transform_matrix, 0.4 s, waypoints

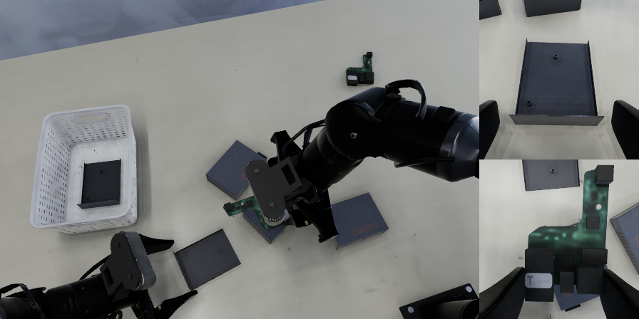R 236 -93 110, 2 26 -97, 99 11 6, 56. L 195 93 30, 18 -78 -60, -97 -24 3, 85. Camera 66 21 620, 45 -12 -88, -25 -97 0
right matrix: -0.124 0.992 0.025 0.236 0.960 0.114 0.256 -0.093 0.252 0.056 -0.966 0.110; gripper: 0.056
left matrix: 0.163 -0.970 0.179 0.195 -0.574 -0.241 -0.783 0.093 0.803 0.025 -0.596 0.030; gripper: 0.085

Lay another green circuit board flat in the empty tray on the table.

right matrix: -0.245 0.966 -0.083 0.220 0.933 0.258 0.250 -0.013 0.263 -0.017 -0.965 0.062; gripper: 0.045
left matrix: 0.157 -0.970 0.187 0.197 -0.567 -0.243 -0.787 0.087 0.809 0.017 -0.588 0.028; gripper: 0.086
